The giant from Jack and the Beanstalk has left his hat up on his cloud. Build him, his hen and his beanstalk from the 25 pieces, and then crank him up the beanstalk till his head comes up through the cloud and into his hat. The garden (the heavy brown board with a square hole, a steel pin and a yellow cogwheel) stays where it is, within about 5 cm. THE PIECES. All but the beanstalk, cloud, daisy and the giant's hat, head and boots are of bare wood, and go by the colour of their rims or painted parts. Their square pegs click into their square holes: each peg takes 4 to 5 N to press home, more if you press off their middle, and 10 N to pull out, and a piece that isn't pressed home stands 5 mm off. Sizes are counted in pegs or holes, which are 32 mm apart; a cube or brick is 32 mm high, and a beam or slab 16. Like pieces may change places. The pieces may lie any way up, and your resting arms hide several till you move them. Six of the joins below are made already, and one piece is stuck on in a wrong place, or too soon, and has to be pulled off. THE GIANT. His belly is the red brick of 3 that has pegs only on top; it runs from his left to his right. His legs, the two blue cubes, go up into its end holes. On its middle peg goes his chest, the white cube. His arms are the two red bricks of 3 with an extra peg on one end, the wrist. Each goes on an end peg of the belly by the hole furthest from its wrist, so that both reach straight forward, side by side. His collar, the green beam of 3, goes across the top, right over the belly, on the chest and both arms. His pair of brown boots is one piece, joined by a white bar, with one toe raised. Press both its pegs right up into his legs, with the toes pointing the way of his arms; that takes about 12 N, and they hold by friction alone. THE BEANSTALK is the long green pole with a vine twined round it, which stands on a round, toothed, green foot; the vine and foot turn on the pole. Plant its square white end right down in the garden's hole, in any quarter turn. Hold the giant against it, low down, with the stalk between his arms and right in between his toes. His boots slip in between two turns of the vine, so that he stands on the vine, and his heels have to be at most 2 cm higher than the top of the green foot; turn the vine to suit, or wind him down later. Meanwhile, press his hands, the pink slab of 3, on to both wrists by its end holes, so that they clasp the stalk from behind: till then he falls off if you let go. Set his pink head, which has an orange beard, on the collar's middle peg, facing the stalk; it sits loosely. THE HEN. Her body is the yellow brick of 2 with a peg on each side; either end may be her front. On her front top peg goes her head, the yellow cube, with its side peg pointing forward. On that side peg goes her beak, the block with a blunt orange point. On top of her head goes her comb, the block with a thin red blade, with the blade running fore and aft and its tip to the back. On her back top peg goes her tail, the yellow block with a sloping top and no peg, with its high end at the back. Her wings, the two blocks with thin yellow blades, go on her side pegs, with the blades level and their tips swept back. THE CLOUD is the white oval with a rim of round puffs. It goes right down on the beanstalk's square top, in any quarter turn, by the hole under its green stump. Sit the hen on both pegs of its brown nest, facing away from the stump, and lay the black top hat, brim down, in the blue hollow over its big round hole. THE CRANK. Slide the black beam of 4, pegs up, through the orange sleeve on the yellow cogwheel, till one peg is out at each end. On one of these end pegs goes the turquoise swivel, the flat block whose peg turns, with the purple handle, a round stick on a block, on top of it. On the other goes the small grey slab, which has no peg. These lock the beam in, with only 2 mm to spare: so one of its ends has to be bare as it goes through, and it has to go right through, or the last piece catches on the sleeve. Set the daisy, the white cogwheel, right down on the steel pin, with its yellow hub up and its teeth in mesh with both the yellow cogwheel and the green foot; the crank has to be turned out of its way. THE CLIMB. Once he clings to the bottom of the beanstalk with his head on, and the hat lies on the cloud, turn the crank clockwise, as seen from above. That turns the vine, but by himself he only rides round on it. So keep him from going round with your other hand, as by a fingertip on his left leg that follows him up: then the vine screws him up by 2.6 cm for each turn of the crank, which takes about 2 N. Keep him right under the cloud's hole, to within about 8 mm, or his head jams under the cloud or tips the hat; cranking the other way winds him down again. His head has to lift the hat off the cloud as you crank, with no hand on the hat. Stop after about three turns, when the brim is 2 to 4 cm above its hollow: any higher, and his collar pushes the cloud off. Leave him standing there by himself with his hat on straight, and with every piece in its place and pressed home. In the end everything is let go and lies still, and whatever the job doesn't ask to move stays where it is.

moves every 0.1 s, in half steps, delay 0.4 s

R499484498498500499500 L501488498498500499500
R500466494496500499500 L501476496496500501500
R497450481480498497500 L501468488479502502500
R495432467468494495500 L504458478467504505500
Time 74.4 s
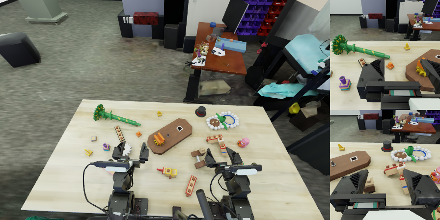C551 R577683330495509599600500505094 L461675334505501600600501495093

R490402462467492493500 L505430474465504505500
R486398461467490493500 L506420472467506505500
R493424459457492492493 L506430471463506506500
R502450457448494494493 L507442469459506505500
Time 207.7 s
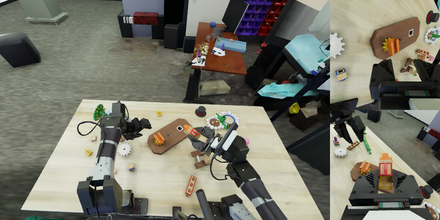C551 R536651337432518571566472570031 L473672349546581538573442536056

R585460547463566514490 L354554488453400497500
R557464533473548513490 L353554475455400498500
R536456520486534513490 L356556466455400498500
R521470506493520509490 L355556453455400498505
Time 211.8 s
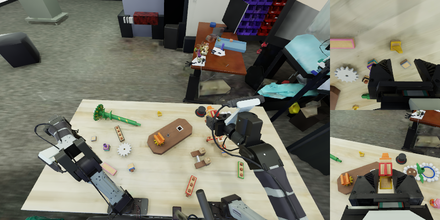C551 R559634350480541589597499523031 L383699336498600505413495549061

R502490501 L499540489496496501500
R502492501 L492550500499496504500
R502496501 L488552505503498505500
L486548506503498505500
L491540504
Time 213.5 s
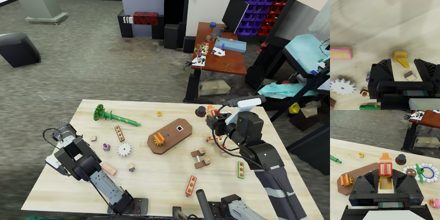C551 R559633350480541589598499522031 L383712334499600502412498548061

L502514492
L502514492
L502514492
L502514492
L502514492
L502512492
L501506496
L501504498
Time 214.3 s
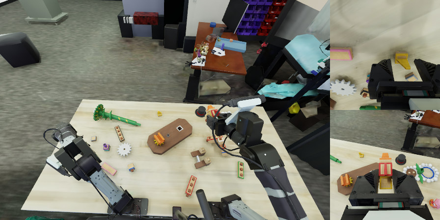C551 R559633350480541589598499522031 L383713334499600502412498548061

hold
hold
L501502496
L501502496
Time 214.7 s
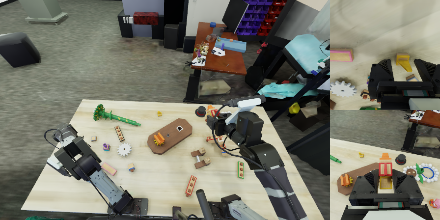C551 R559633350480541589598499522031 L384715333499600501412499548061

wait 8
L500500500500500500460
L500500500500500500460
L500500500500500500460
L500500500500500500470
L500500500500500500470
L500500500500500500470
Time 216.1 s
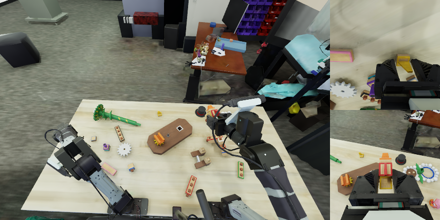C551 R559633350480541589598499522031 L384715333499600501412499548036

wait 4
R490512499495496505490 L500488500
R478526498487492509490 L501478498
R426562475465474530490 L516450500502508494490
R377594451443454548490 L532426505503518490490
R365612435428452559490 L550408531509540490490
R367616425419456558490 L570404553517560492490
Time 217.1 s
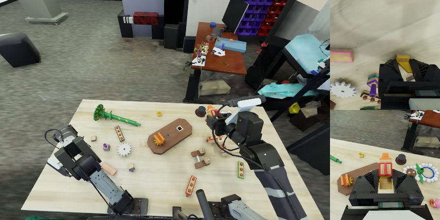C551 R559633350480541589598500522031 L384715333499600501412499548030

R382610417413464557490 L601408570523580492490
R392606410410470554490 L625410579527594493490
R404594405409476551490 L635412575529600494490
R412586400407480549490 L635416567529604494490
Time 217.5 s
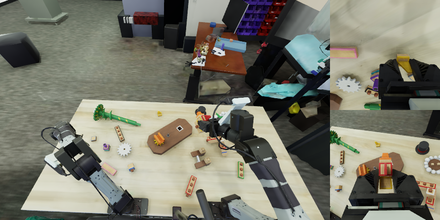C551 R546644347459554573591525533031 L386709333502600500416502554030

R428576409414486540490 L638420555529604494490
R442570419418490533490 L640424548531604494490
R460558435435494523490 L643422538533604493490
R473548447448496516490 L645422530533604493490
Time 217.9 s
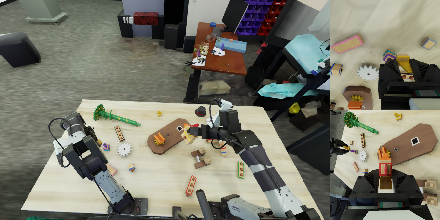C551 R532657339437564545577558527031 L402700344507599507446498584030

R482534453464496511490 L647424518533604493490
R485522458474494509490 L649428510533604493490
R488520461479494507490 L647426502535604493490
R490520462481494507490 L647426493538604492490
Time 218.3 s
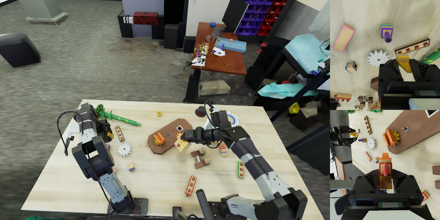C551 R525666332428565523568573507031 L422692352515598513493488599030

R489518464482492505490 L646426485540604490490
R489518464484492506490 L645426478540604490490
R491516466484492506490 L644426470543604489490
R491516466484492506490 L641426463543604487490
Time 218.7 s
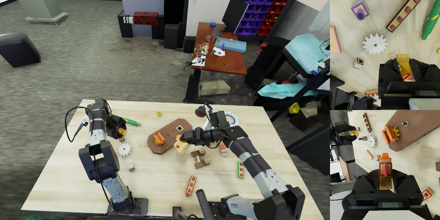C551 R524668331427565520567574502031 L442685354524596515540476588030

R491516466484492506490 L638426453546602486490
R491516466484492506490 L634426446546602484490
R491516466484492506490 L632426437547600482490
R492516469486494504490 L629426432547600480490
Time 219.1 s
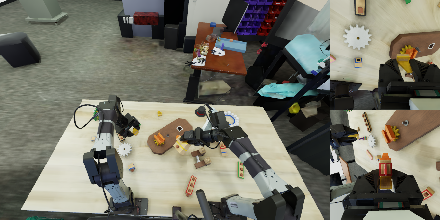C551 R524668331427565520567574501031 L462678351534593515576464554030

R494514478489496501490 L624426422548600478490
R496508486494496500490 L619426417550600477490
R498502493 L611426415551598475490
R499500496 L605426415553594475490
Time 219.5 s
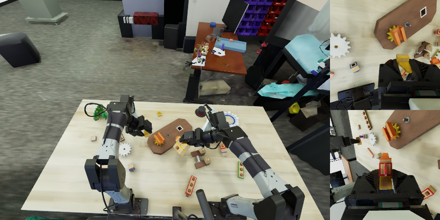C551 R524668329425564517565576500031 L481671343544589511589455506030

L596434425551584475490
L588444437550574477490
L575466448537554479490
L565482460526540480490
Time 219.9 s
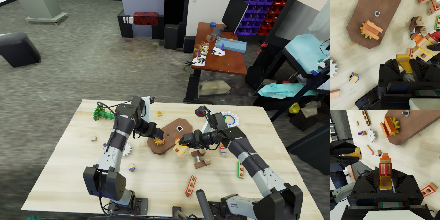C551 R523670327425565513565576498031 L496664332553585504577453457030

L552490471516524482490
L541488480511516482490
L532476488511512482490
L529466494513510483490
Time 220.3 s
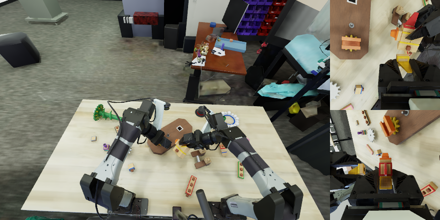C551 R523670327425565513565576497031 L507661322557582498556459428030

L526462495513508483490
L527464493513508483490
L525464492513508483490
L525464492511508482490
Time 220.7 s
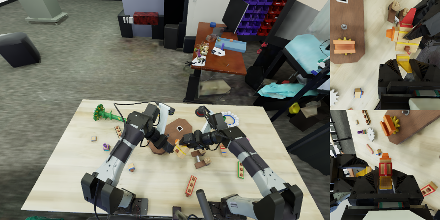C551 R523670327425565512565576498031 L509665320557582495552459425031

L523464492511508482490
L523466492511508484490
L523466492511508484490
L523466492511508484490
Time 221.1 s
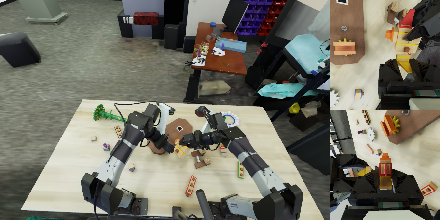C551 R523670327425565512565576498031 L510665320557582495552460425031

L523466492511508484490
L523466492511508484490
L521468493509506484490
L515474498508504488490
L510486501504504493490
L506494502
L505496504
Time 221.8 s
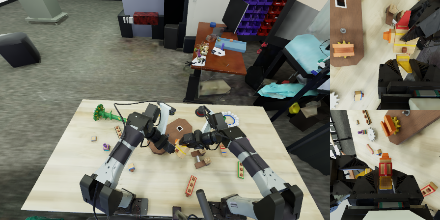C551 R523670327425565512565576498031 L511663319559580496550460423031

L505496504
L503496503
L503496503
L503496503
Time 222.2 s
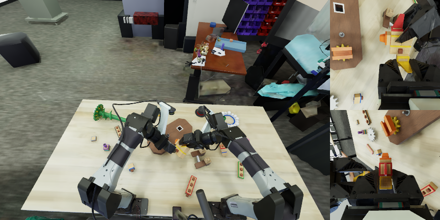C551 R523670327425565513565576498031 L512661319562579497547459422031

L503496503
L503496503
L503496503
L503496503
L505500504
L507504504
L512508503
L513514504
L514520502
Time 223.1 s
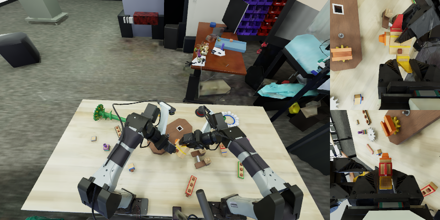C551 R523670327425565513565576498031 L512661318562578496546459421031

L510522503
L510520503
L509518505
L505516504
L501514502495496503490
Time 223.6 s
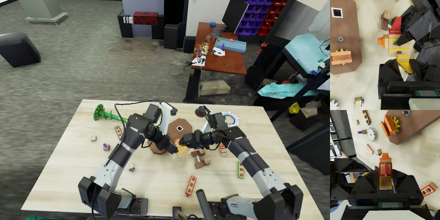C551 R523670327425565512565576498031 L514661319563578496545460420031

L499512502495496503490
L499512502
L499512502
L499512502
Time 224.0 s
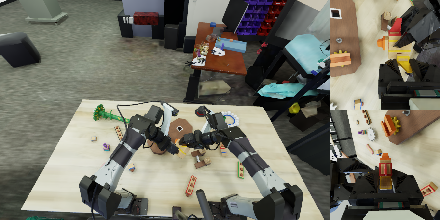C551 R523670327425565512565576498031 L516663319563577496544460420031

L499512502
L499512502
L499512502
L499510502
L499506502
L498504501
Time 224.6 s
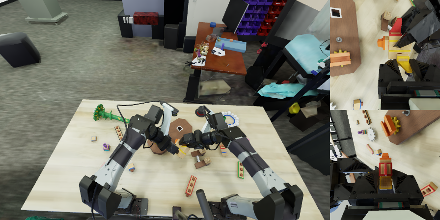C551 R523670327425565512565576498031 L516663319563577496545459421031

hold
hold
L498502501
L499504502
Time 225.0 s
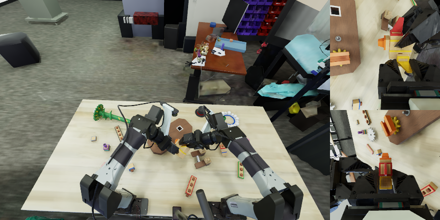C551 R523670327425565512565576498031 L516664319563578496546458422031

L499504502
L500506500
hold
hold
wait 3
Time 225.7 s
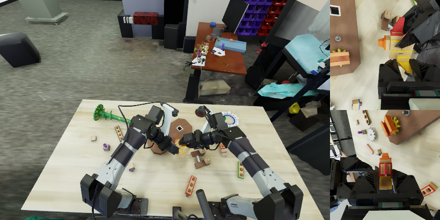C551 R523670327425565512565576498031 L516664319563578495546458422031

hold
hold
L500500500500502500490
L502500501
L504502499498502501490
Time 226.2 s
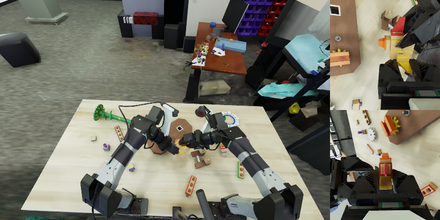C551 R523670327425565512565576498031 L516665319563578495546458422031

L504504499
L506506500
L506506502496502501490
L508508502
L508508502496504501490
L508508500496504501490
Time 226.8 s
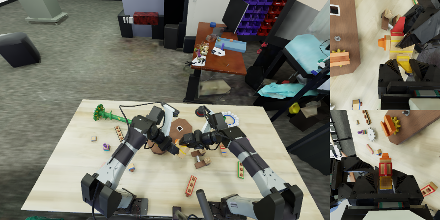C551 R523670327425565512565576498031 L516665319562578495546458421031

R498496501 L504504499
R498496501 L502500501
hold
hold
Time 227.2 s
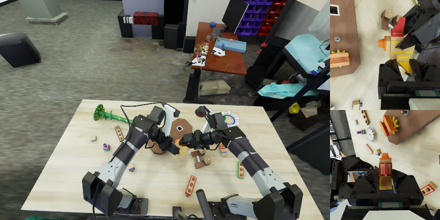C551 R523670327425565512566575498031 L517666319562578494545458421031

hold
hold
hold
hold
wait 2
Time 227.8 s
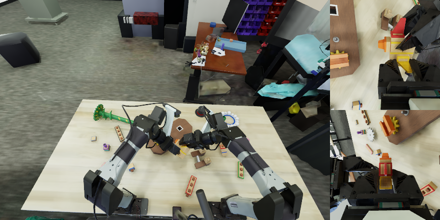C551 R523670327425565512566575498031 L518667319562578493545457422031

hold
R490484499504498507490 L505508497501498498490
R482470499506496514490 L509516496503496497490
R472454494509492521490 L509518496
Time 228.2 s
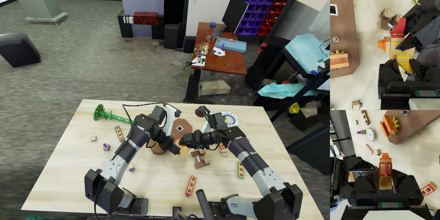C551 R523670327425565512566575498031 L518667319561579492545457421031

R465440490509488527490 L510520494501496498490
R458430488509486534490 L508520494
R458428486509486534490 L508518492496500501490
R454420485511484536490 L508520492
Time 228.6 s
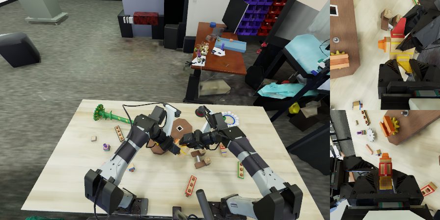C551 R523670327425565513566575498031 L518667319562578493545458421031

R453414483512482539490 L509522490493500502490
R451410482513480541490 L509524490493500502490
R447404481513480543490 L509526490493500502490
R447402481513478543490 L510526488493502502490
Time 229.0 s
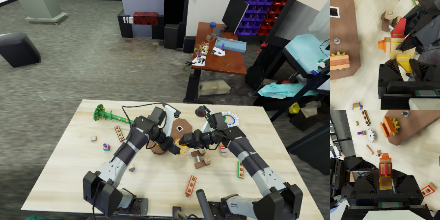C551 R523670327425565513565576498031 L518667319563578495545458421031

R445396481515478544490 L511530489491502504490
R443390480517478544490 L512534487491502504490
R443390480519478545490 L512534487491502504490
R443390480519476545490 L513534485491502504490
R443390480521476545490 L512534487491502504490
R443390480521476545490 L513534485491502504490
R443390480521476545490 L512534487490502506490
R443390480521476545490 L510534486491502504490
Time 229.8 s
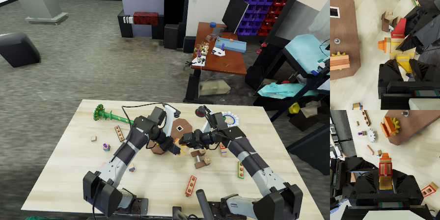C551 R523670327425565513565576496031 L518667320563578495545458421031

R443390480521476545490 L510534486491502504490
R443390480521476545490 L510534486490502506490
R443390480521476545490 L511534484490502506490
R443390480521476545490 L513534485491502504490
R443390480521476545490 L511534484491502504490
R472446490511488522490 L504516493495502503490
R502502501500500500490 L498498499500500500490
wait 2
R500498500501498502521
R500500500502498501521
R500500494499498502526
R506508487495498496508 L500496500
R514512473489498495500 L501494502
R521512460484496491500 L501492502
R541500457488494490500 L500494508506500500490
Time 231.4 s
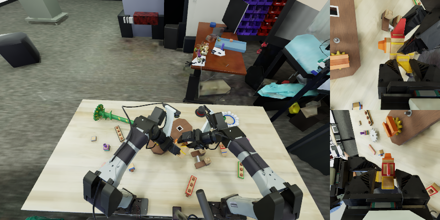C551 R522669328423563513563578497052 L518667319562578494545458421031

R558486462493494490500 L500494515513502499490
R568476471510486486500 L498496529528506504490
R571474470521478483500 L497498541542512506490
R561480459537462479500 L498498543562524507490
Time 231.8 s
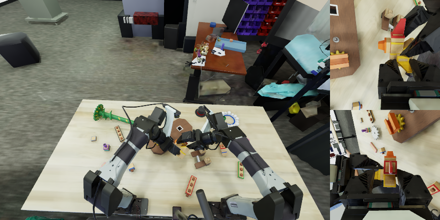C551 R522668325422562510562579497057 L518668319562578494545458422031

R553488451546452476500 L502498538576534509490
R544494448551446475500 L502494530587542510490
R541494451553448475500 L503486528594546512490
R537496458543458479500 L505478535599546511490
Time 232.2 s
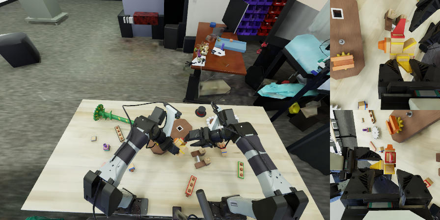C551 R531660326423562513563577507057 L517669322560580498543466416030

R531500465533468480500 L506474539602546514490
R523510469517480484500 L505468541604544515490
R520516474504488485500 L507462543604542515490
R519520476497496487500 L505452541604540515490
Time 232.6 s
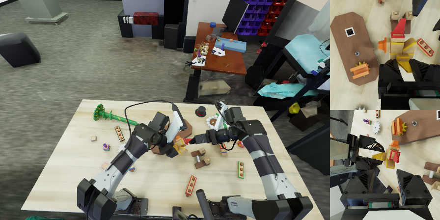C551 R535655323424563514562566542057 L517671323556582513524500403030

R519520478493498488500 L508446540604538515490
R519522478493500488500 L508450525594536514490
R519522478493500488500 L509454513586534512490
R518520480493500488500 L509462507567526506490
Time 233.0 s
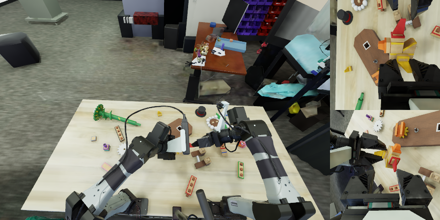C551 R536653321424563514558558557057 L517671323555577533496541409031

R518520480491502487500 L509466507551520502490
R518520480491502489500 L509464513537510496490
R518520480491502489500 L510464517526502491490
R518520480491502489500 L507464519520498489490
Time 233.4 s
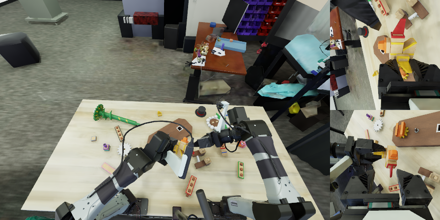C551 R536653321424563514558557558057 L517670322557568547472569434031

R516520480491502489500 L508466517518496488490
R517520478491500489500 L506468516516496488490
R516518482493500490500 L506468514514496487490
R513518483494500490500 L506468514514496487490
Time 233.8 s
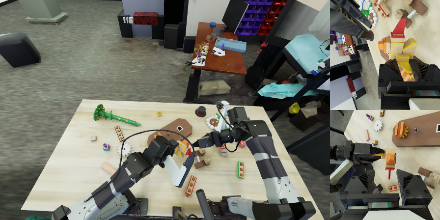C551 R537653321424563514558557558057 L517670322558564550464575445031

R513516485494500490500 L506468514514496487490
R513516485494502490500 L506468514514496487490
R513516485494502492500 L506468514514496487490
R511514484494500492500 L506468514514496487490
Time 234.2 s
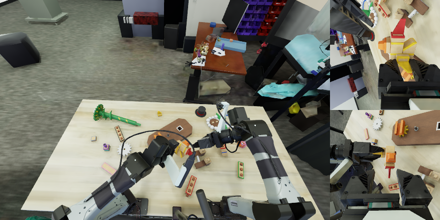C551 R537653321424564514559557557057 L517670322558564550464576446031

R511514484494500492500 L506468514514496487490
R511516484494500492500 L506470514511496489490
R510516486494500492500 L507476512509496490490
R510516486494500492500 L506484508506498493490
